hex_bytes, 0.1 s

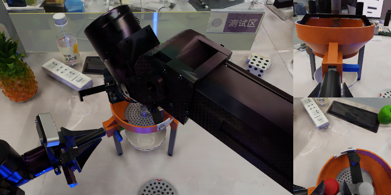R -43 342 333, -23 69 69, 94 -1 33, 17. L -117 477 292, 87 -4 48, 48 0 -88, 20. Camera 604, 0 76 65, 100 0 0

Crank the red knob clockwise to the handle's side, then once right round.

800800800800800800FFF800800800800800800FFF
